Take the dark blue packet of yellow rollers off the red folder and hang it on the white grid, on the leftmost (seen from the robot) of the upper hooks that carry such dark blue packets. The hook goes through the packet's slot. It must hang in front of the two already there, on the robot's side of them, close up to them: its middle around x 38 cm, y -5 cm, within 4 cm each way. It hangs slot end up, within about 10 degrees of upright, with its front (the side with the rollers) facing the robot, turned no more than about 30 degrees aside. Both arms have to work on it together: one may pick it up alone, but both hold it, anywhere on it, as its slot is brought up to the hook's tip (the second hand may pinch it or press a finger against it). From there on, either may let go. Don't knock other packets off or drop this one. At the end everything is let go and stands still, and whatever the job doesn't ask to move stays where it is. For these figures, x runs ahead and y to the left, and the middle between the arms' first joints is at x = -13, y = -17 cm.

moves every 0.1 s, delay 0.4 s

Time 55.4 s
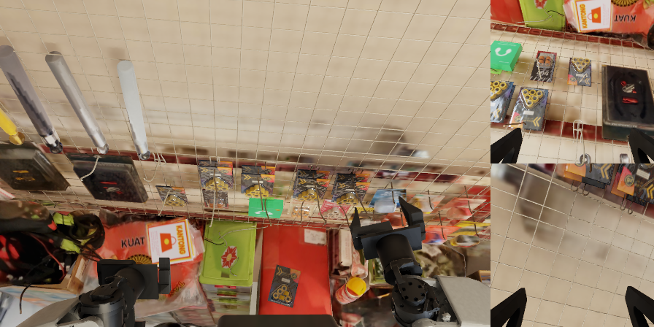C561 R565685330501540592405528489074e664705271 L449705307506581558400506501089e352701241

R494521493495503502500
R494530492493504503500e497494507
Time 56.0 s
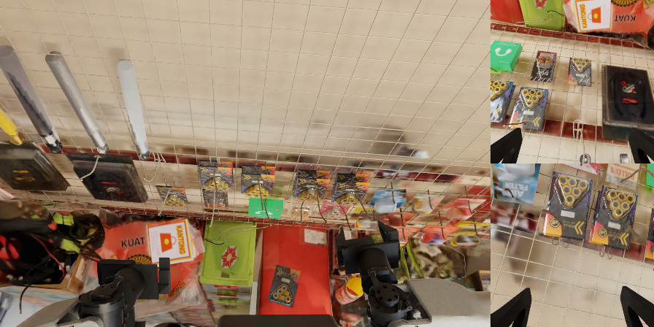C561 R561707325505557582402520492075e662705277 L449705307506581558400506501089e352701241

R491535491492504503500e494494511
R494519494496503502500e496490507
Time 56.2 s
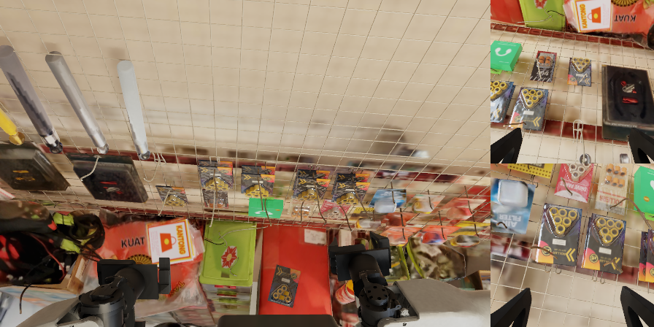C561 R559712323506561579402517494075e661704278 L449705307506581558400506501089e352701241

R494517496497503502500
R494524496496504503500
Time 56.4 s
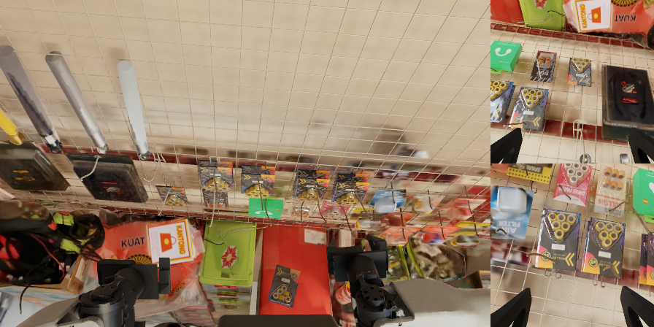C561 R558718322507565576401515496075e660704280 L449705307506581558400506501089e352701241

R492535494492504503500
R494525495494503502500e495496508
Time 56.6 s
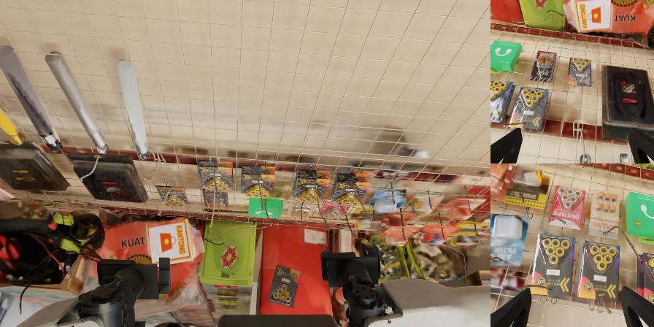C561 R557724320508569572401514498075e659703282 L449705307506581558400506501089e352701241

R494524497495503502500e495493508
R493525499496504503500
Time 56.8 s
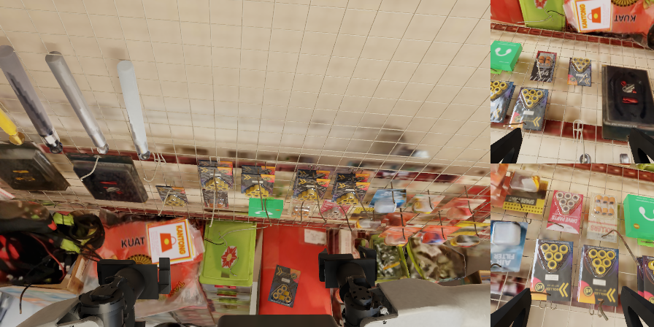C561 R556727320508570571401512500075e658704284 L449705307506581558400506501089e352701241

R492529499495504503500
R494523498495502502500
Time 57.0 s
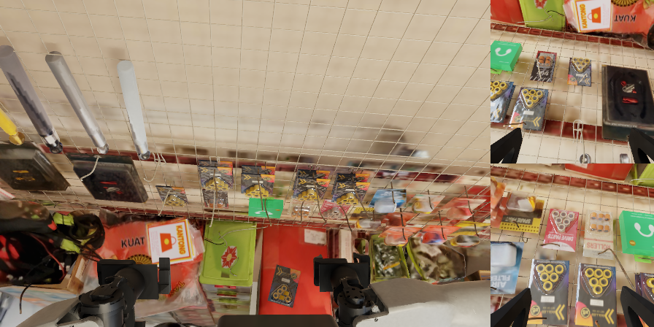C561 R554736317509576565401511501075e657705286 L449705307506581558400506501089e352701241

R494526498494502502500e494503509
R493530499495504502500e493506510
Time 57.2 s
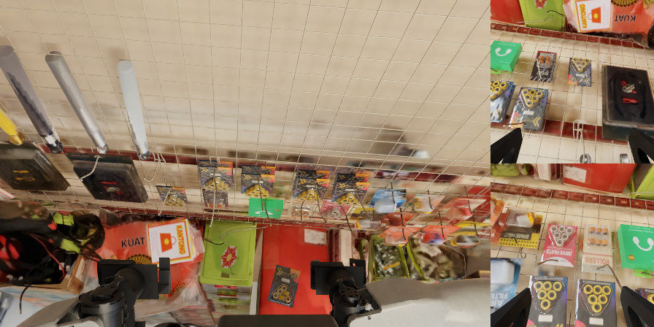C561 R553740317510577563400509505075e656705288 L449705307506581558400506501089e352701241

R491533500495504502500
R492521500497502502500
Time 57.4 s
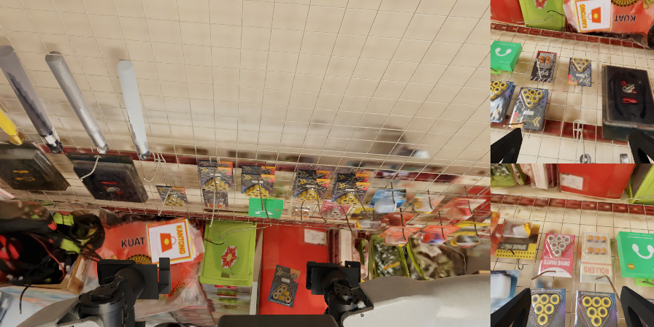C561 R552746317509580559400507505075e655707289 L449705307506581558400506501089e352701241

R494526498494503502500
R493529500494504503500
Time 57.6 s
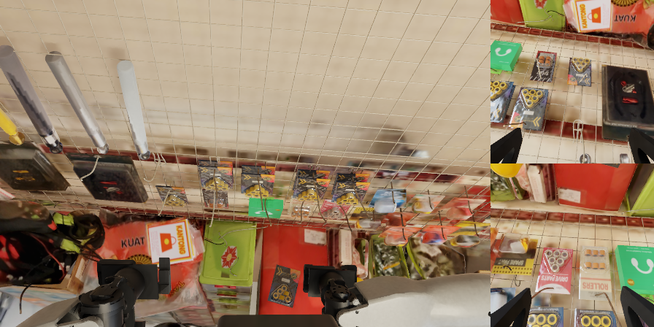C561 R551752316510583555401506508075e653708291 L449705307506581558400506501089e352701241

R492537501493504503500
R494527499495502501500e495524502
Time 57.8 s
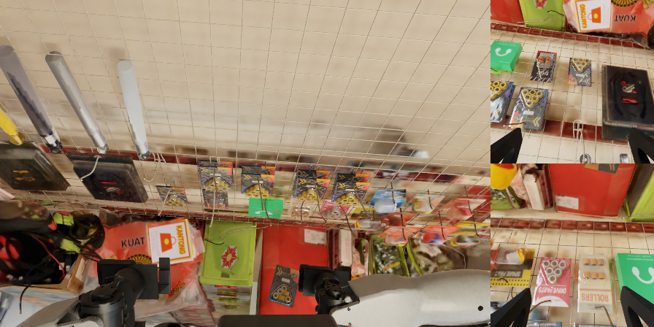C561 R549758316509585552401505510075e652710293 L449705307506581558400506501089e352701241

R494525500496503501500e495526501
R493532499495504502500
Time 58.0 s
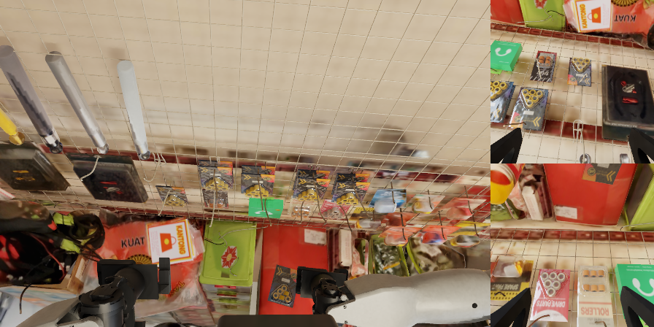C561 R548762316509587549401503512075e651713294 L449705307506581558400506501089e352701241

R492540497492504503500
R494526499495502502500
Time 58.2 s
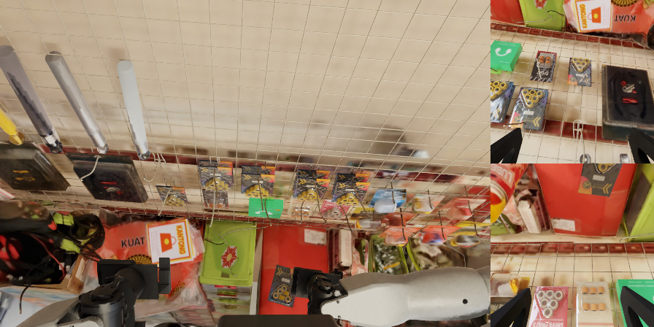C561 R546769316509589545401502514075e649718295 L449705307506581558400506501089e352701241

R495525500496503502500e496523496
R493530500495503502500e495528495
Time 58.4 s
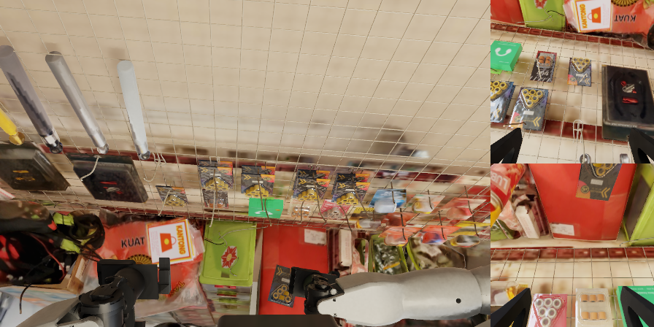C561 R545774316509590542401502516075e648722295 L449705307506581558400506501089e352701241

R492541497492504502500
R495532496493503501500
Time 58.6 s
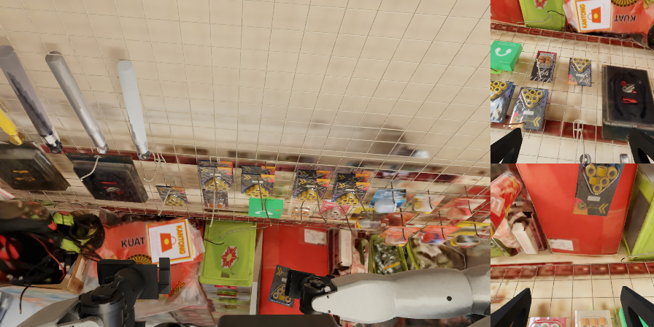C561 R543781315508592537402501518075e647726295 L449705307506581558400506501089e352701241

R495526499496503502500
R494529504497503502500e495523493
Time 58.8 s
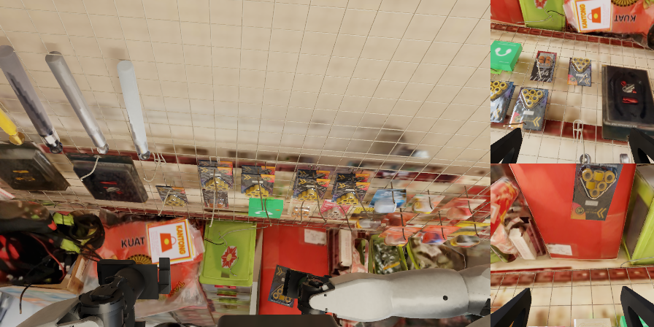C561 R542785316507593536402499520075e646730295 L449705307506581558400506501089e352701241

R494535503495503502500e494528491
R495538500494502501500
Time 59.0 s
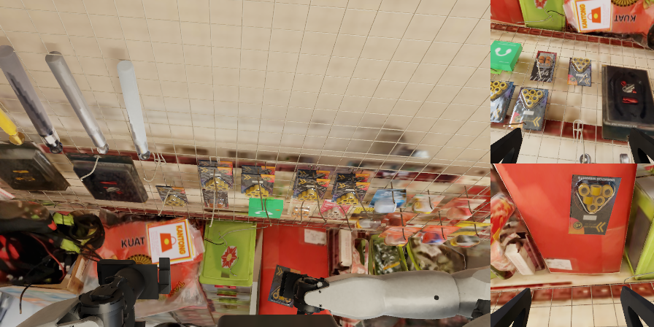C561 R541793314507595529402500522075e645734294 L449705307506581558400506501089e352701241

R496533501496502501500
R498525503
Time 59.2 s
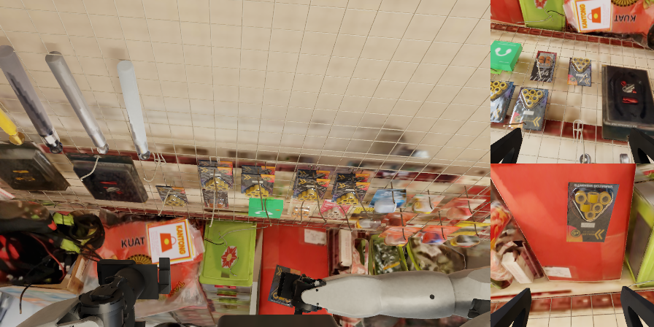C561 R539797316505596529403498524075e644738294 L449705307506581558400506501089e352701241

R498518504499501500500e497517492
R499512503e498516491
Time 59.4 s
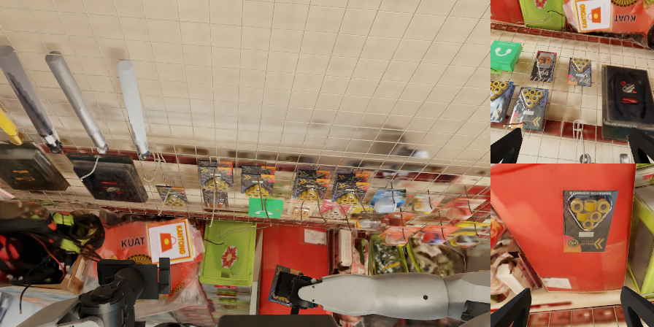C561 R538805315504597524404498526075e643743292 L449705307506581558400506501089e352701241

R499513499498500500500
R500512498
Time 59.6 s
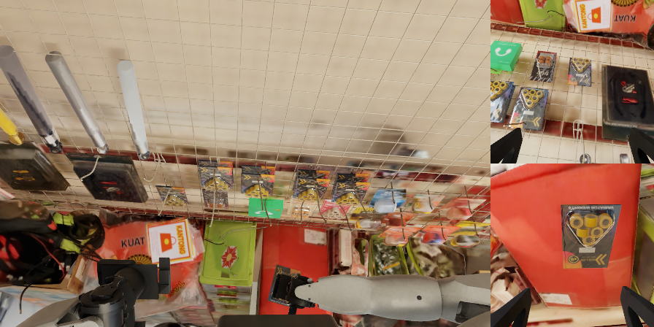C561 R537810316504597522404498527075e642746291 L449705307506581558400506501089e352701241

R500509502500501500500
R500508502
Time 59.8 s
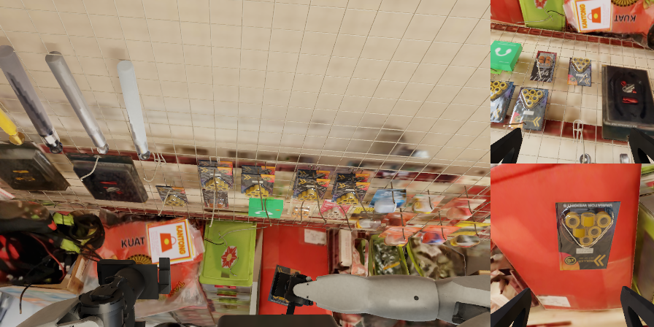C561 R537812318504597522404497528075e641748290 L449705307506581558400506501089e352701241

R500508502500500500500e499508494
R500508502499500500500e499509494
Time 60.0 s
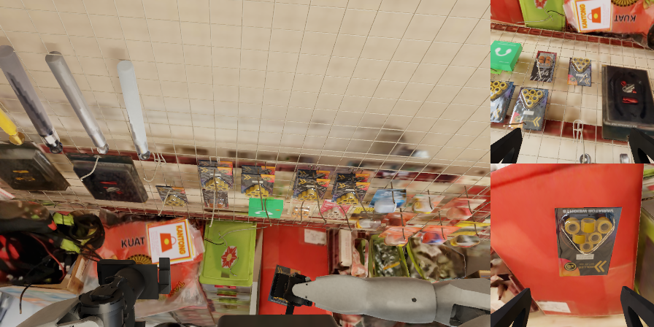C561 R537814317504598521404498528075e641750290 L449705307506581558400506501089e352701241

R500508501
R500505501
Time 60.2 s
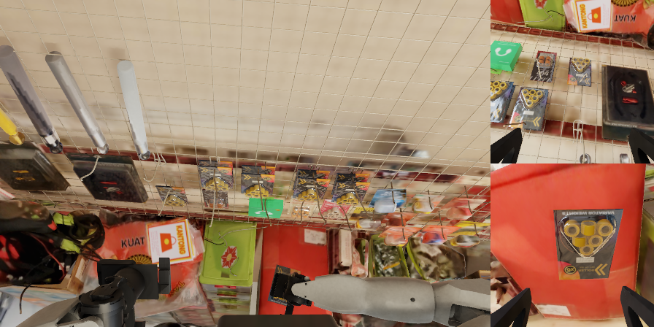C561 R537816317504598520404498528075e641751289 L449705307506581558400506501089e352701241

hold
hold
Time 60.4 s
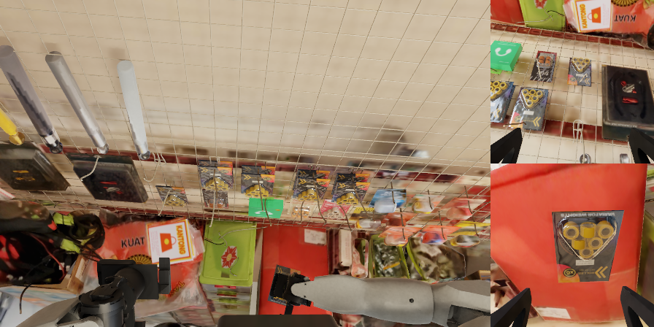C561 R536817318504598520404498529075e640752288 L449705307506581558400506501089e352701241

hold
hold
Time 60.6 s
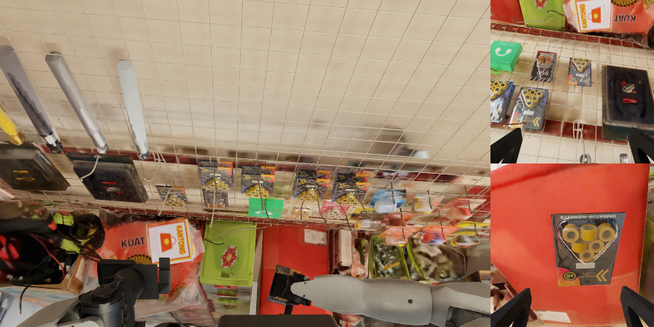C561 R536819317504598519404498529075e640753288 L449705307506581558400506501089e352701241

R497510500498500500500
R492521500495500500500
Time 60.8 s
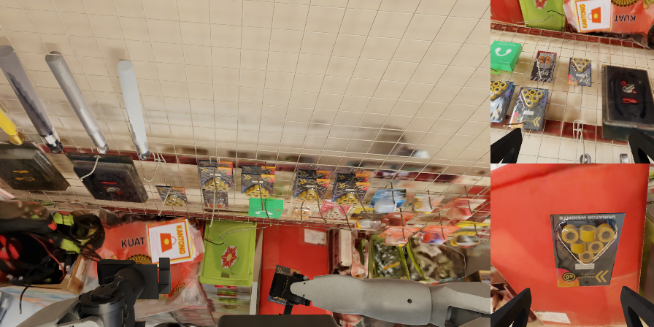C561 R536819317504598519404498529075e640753288 L449705307506581558400506501089e352701241

R490527499493500500500
R490523497494500500500
R492518499495500500500
R496515499496500500500e493512497
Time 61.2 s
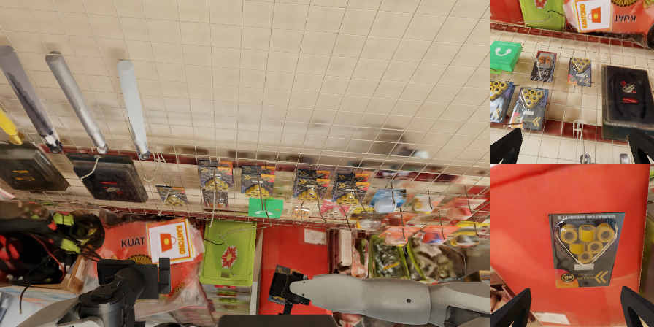C561 R535822319504598518404499529075e639755289 L449705307506581558400506501089e352701241

R498512500497500500500e496510495
R500511497
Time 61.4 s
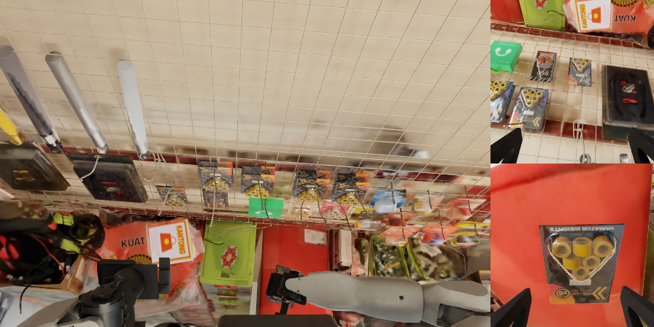C561 R533827318504599513404500529075e636757289 L449705307506581558400506501089e352701241

R500507498
R499505499498500500500
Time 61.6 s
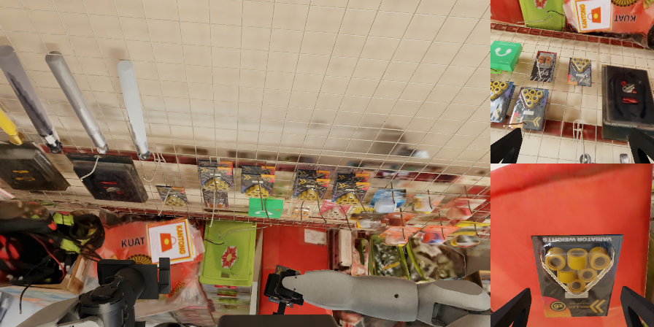C561 R532830318504599510404501528075e635759289 L449705307506581558400506501089e352701241

R499506500
R500508500498500500500
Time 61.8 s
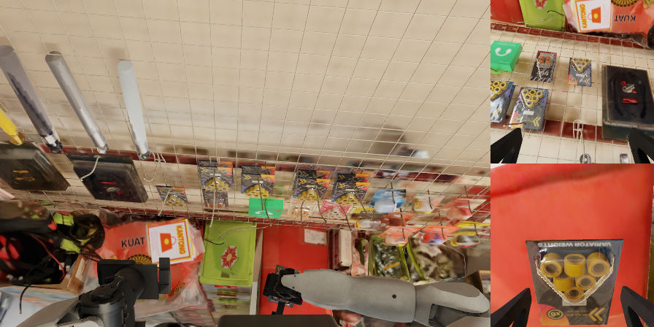C561 R532832318504600509404501529075e634760289 L449705307506581558400506501089e352701241

R500508500498500500500
R500505499
